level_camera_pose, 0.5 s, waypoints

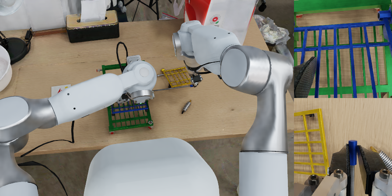R 181 957 826, 15 97 20, 16 18 -97, 8. L -47 948 741, -9 90 43, 99 1 17, 80. Camera 1037, 0 78 62, 100 0 0
R545739457515597520516518403008 L488737435491590543599501517080

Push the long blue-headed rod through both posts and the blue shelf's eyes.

R545740457514597520517517403000 L488737435491590544599501517040
